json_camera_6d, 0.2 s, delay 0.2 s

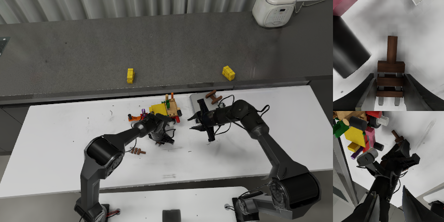R 100 50 809, -67 22 71, 28 96 -4, 25. L -33 144 996, 8 43 90, 88 38 -27, 28. Camera 933, -2 -53 -85
{"right": {"position": [0.100, 0.050, 0.809], "rotation": [0.686, -0.172, 0.707, 0.280, 0.959, -0.038], "gripper": 0.025}, "left": {"position": [-0.033, 0.144, 0.996], "rotation": [0.460, -0.815, 0.352, 0.884, 0.384, -0.266], "gripper": 0.028}}

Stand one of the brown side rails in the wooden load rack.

{"right": {"position": [0.100, 0.050, 0.809], "rotation": [0.686, -0.172, 0.707, 0.280, 0.959, -0.038], "gripper": 0.026}, "left": {"position": [-0.032, 0.128, 0.948], "rotation": [0.466, -0.828, 0.313, 0.880, 0.395, -0.264], "gripper": 0.000}}
